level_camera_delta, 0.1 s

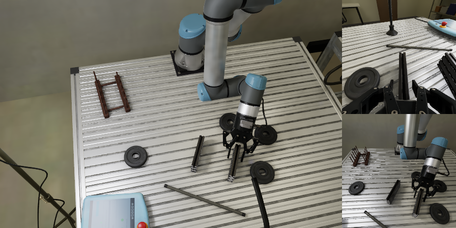R 245 1092 511, -20 70 -68, -96 0 29, 50. Camera 1126, 0 84 55, 100 0 0

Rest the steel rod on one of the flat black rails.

R500470500500500500501
